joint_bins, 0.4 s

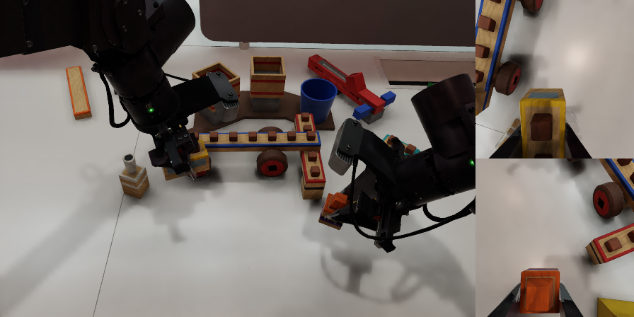R joints 23 74 43 -27 -27 -38, 248 -112 88, 21 60 -77, 93 -36 -3, 31. L joints -28 97 80 -59 8 41, 305 109 119, 10 -25 -96, -94 -34 -1, 31. Camera -74 40 533, 68 -2 -74, 0 -100 2

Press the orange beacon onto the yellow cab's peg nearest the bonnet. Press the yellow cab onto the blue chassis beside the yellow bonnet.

115 154 155 94 98 64 0 133 168 182 103 138 182 0
